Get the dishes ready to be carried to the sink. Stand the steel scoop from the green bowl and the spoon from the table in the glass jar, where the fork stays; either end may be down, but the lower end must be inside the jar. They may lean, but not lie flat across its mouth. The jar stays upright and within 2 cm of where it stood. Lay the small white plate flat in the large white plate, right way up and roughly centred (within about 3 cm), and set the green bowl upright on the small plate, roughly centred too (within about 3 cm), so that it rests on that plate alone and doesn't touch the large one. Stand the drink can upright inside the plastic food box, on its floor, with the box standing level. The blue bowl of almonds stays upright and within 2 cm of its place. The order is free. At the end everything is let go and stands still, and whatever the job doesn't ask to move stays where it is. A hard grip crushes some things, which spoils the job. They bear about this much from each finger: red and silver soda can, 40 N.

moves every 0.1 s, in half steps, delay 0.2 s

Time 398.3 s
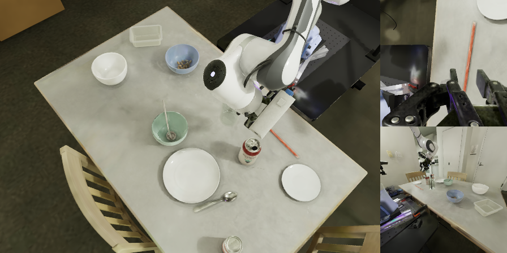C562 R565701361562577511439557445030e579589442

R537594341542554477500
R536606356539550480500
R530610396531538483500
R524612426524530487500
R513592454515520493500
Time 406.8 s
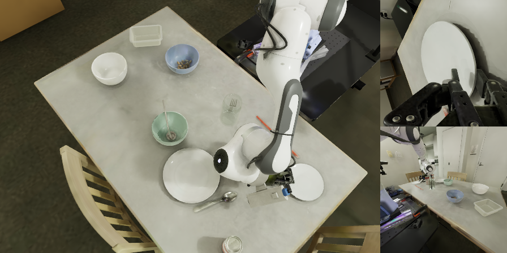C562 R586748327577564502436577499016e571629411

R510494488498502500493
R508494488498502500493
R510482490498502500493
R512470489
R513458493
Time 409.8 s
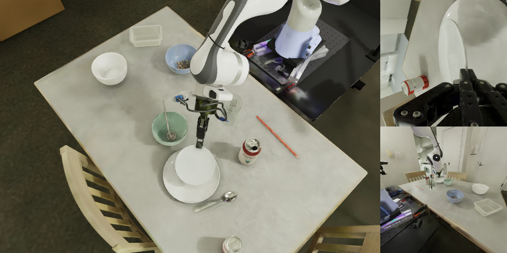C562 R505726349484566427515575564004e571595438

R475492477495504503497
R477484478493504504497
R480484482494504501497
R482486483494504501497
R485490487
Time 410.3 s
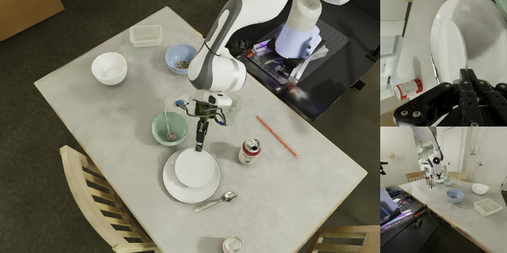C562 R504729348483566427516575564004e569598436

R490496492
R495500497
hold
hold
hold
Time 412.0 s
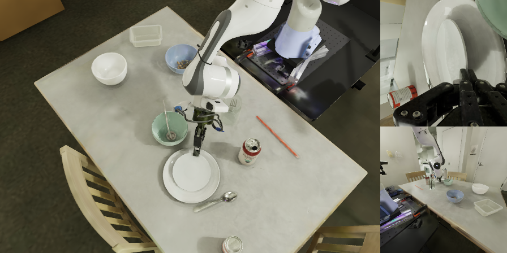C562 R501739347482564425516577562004e565604432

R503526504
R505524505
R505524505
R505524505504498499517
R505524505504498499517
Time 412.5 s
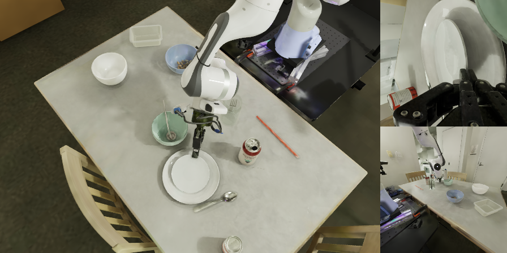C562 R501739346481563425516578561004e564606431

R505522505504500499515
R502510502502500500505
R500496498
R497488496
R500488498
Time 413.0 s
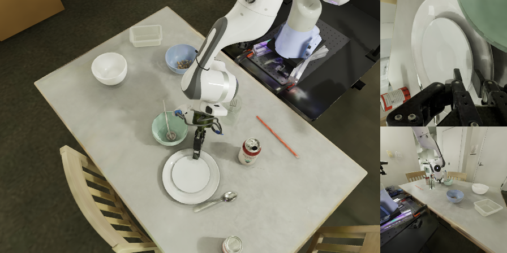C562 R502744347482565426516576563020e563608431

R502490500
R502492502
R505492503
R505494503
R505494503
R505496503
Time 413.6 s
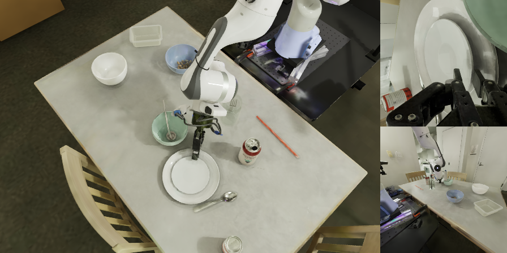C562 R501743347482564425516577562020e563608431

R507498505
R507500505
R505500505
R503500504
hold
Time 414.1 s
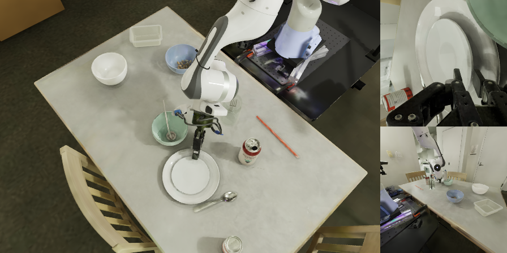C562 R501742347482564426516577562020e563607431

hold
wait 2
R503484514
R506466527
R512434551504482509522
R518408570506464521522
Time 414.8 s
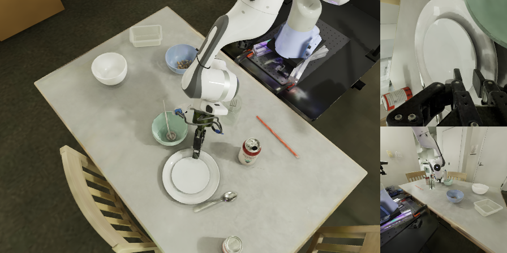C562 R502742348481565426516576563020e565604433

R519390584511442533518
R523380591512430538509
R522384589513422542500
R523394585513418542500
R520404580513416542500
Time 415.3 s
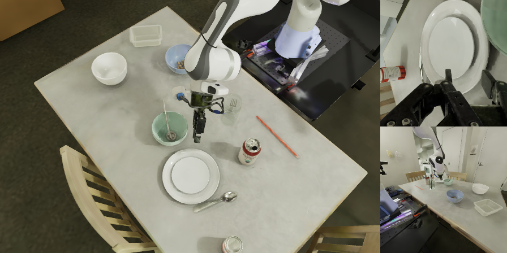C562 R502725361490569428480570569042e571593442

R514414577515416542500
R497426574515416542500
R482434573515416544500
R459450568517416543500
R439464563517418543500
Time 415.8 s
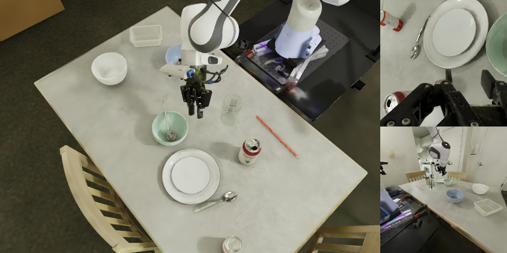C562 R501710374503575434434551555042e577584453

R420472557519418543500
R407478554519416543500
R401484553520420539500
R394490552520426537500
R398500549518436529500
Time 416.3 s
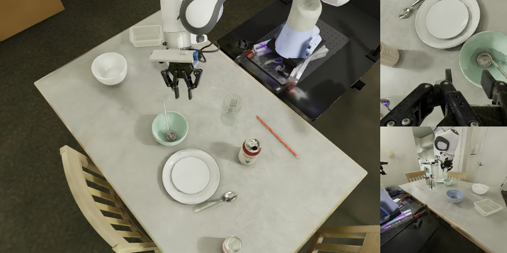C562 R488700387508584447402517512042e577583458

R405508544517446523500
R425526532513458516500
R443540522512470510500
R465556509511480502500
R480564502510486498500
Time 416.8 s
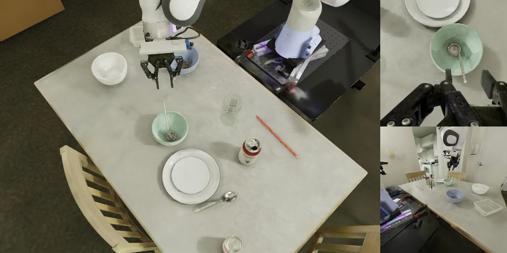C562 R474697393506589455401499483042e572585456

R486552503507490496500
R486538503505494497500
R486524501505496497500
R486516501
R486514501
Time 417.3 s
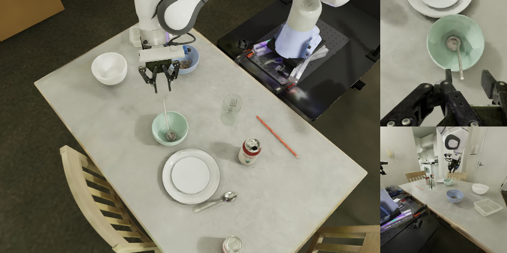C562 R473704394508590457402499479042e568588454

R488516500
R490516502
R495514503
R498508502
hold
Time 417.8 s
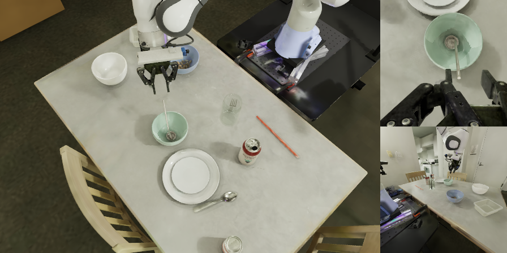C562 R471705394509591459403499478042e567589453

R502496500
R504494499
R504494499
R504496501
R504498501
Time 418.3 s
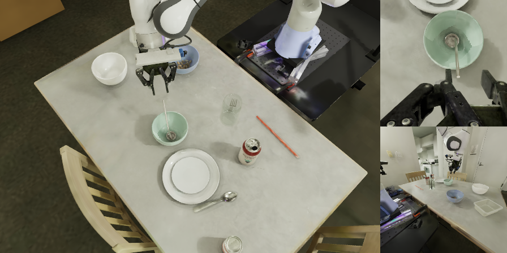C562 R471706394510591459402501478042e565591453

R504498501
R504498501
R504498501
R504498501
R506516499
R505536497
R507558493
R504578489
R495582487
R491578484497502505500
